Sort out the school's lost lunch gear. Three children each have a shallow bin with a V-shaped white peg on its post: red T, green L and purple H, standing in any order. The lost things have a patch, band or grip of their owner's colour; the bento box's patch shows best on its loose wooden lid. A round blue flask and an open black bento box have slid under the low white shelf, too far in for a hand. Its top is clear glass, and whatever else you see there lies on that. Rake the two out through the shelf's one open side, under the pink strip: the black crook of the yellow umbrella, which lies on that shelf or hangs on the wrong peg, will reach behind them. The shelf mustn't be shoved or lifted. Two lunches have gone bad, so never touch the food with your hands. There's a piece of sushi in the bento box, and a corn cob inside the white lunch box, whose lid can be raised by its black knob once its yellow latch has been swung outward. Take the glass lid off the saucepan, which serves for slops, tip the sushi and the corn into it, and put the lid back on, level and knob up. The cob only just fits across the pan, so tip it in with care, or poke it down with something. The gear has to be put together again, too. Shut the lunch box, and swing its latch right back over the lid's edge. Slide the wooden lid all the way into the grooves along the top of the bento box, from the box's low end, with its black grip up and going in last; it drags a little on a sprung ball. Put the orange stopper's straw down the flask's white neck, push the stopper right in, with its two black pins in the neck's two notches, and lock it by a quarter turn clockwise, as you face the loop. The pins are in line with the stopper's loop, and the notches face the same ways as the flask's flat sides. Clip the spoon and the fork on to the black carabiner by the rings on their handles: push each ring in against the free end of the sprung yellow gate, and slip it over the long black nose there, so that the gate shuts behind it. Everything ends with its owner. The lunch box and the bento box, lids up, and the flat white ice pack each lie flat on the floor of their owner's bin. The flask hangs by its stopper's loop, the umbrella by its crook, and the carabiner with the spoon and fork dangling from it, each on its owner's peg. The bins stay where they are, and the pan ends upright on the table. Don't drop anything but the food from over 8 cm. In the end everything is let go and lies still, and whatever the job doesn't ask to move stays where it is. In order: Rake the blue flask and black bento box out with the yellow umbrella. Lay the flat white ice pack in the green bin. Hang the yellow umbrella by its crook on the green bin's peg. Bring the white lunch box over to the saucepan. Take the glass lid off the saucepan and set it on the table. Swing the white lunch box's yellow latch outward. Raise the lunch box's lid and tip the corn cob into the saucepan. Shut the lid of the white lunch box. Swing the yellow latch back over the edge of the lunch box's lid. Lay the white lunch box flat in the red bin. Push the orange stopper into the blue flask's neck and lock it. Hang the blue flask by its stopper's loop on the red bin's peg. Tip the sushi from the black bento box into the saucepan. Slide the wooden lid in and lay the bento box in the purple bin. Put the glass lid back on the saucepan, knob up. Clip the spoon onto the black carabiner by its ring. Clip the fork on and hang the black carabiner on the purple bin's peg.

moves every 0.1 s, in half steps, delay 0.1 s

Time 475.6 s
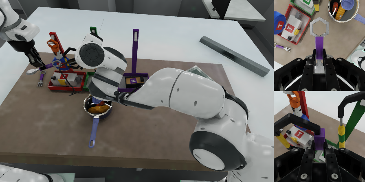C555 R436631389461565565586500552019e560589283 L400625367506600504551500414018e392569245

L538500536
L539502545
L537498550
L538494552
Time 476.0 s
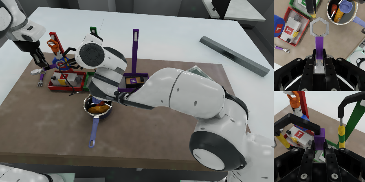C555 R436631390460565565586500552019e560589283 L404625368505600503551500414018e393568246

L529484546
L523476540
L516468535
R497500497 L512466530
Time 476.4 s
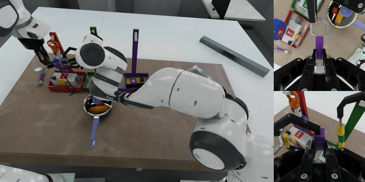C555 R437630390460565565586500552019e560589284 L407624370505600504551501414018e394568249

R497500497 L512468525
L512472525
L512480525
L513482527
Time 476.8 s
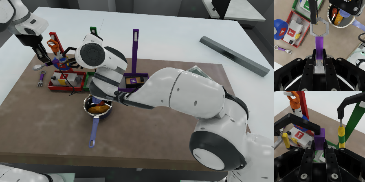C555 R436630390460564565585501552019e560589284 L407621371505600504551501414018e394568249

R499504498 L513484527
R499504498 L513484527
R499504498 L513484527
R499504498 L513484527
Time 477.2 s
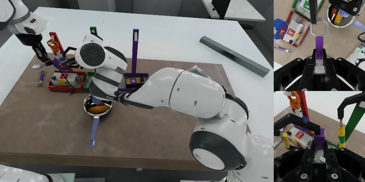C555 R436630390460564565585501552019e560589283 L407621370505600503551500414018e394568250

R500504500 L513486527
R500504500 L509488522
L501492514
L496498501
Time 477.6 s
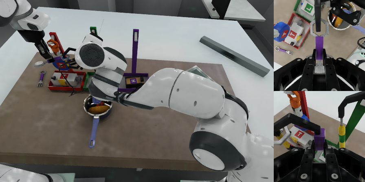C555 R436631389460565565585500552019e560589283 L409619374506600503552500414018e395568254

R502496506 L493502494
R502496506 L494502491
R502496506 L496502491
R502496506 L499500492
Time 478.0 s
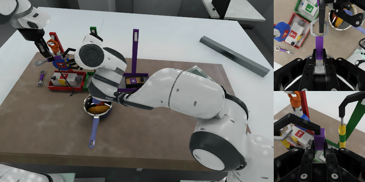C555 R436631389460565565585500552019e560589283 L409619375506600503552499415018e395568255

R500496506 L501500493
R500496504 L500500494
R499496503 L500500494
R498496501 L500500494
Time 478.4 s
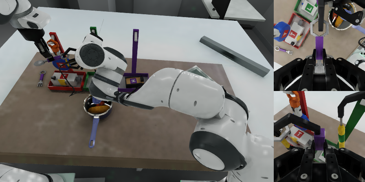C555 R436631390461565565586500552019e560589283 L409619375506600503552499415018e395568255

R498498501 L500500494
L500500494
L500502494
L500504494
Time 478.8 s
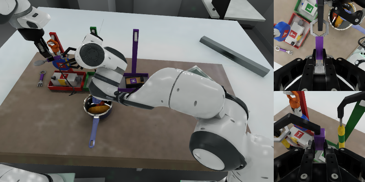C555 R436630390460565565586500552019e560589283 L409618374506600503552499415018e395568255

L500506496
L501504497
hold
hold
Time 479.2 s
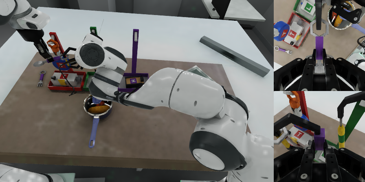C555 R436630390460565565586500552019e560589283 L409619374506600502552499415018e395568254

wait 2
L500500504
L498500505
L497520503
L497538503
L496556501
L496564500
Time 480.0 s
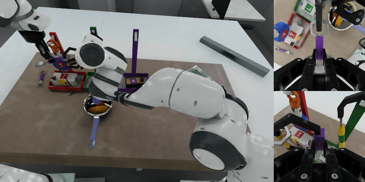C555 R436630390460565565586500552019e560589283 L409621374506600503552500415018e395568254

L492562497504500499490
L491556495506500493490
L491548493510500487490
L490540491512500482490
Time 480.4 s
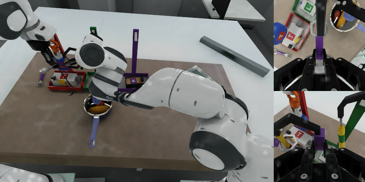C555 R436631390460565565586500552019e560590283 L409631375507600504552500415018e394568252

L490536491513500478490
L490534491513500478490
L493534492514500475490
L493534494514500475490
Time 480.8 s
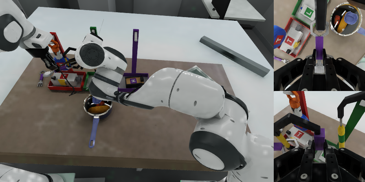C555 R436631390460565565586500552019e560590284 L409637375516598510552500415018e392568248

L498532494516500474490
L501528497517500472490
L506524500519500471490
R500496500 L509520501520500468490
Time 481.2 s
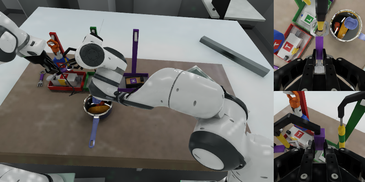C555 R436631390460565565586500552019e560590284 L409642375529594518552500415018e390569243

R500494500 L512518502520502468490
R500496500 L512516504520502468490
L512516504520502468490
L515514505520502468490
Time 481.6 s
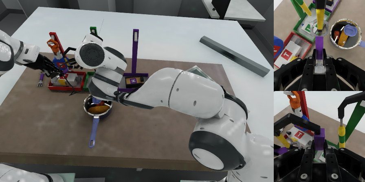C555 R436630390460565565585500552019e560590284 L411645376543586527552500415018e387570240

L515514505521500466490
L515510505520500468490
L510504504516500476490
L510502504515502479490
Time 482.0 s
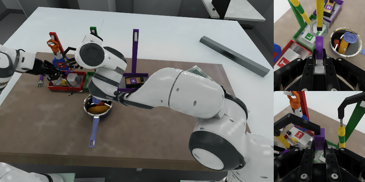C555 R436630390460564565585500552019e560590284 L413649377556575534553500415018e383571239

L510500504515502479490
L509498505513502480490
L509498505514502481490
L509496505514502481490
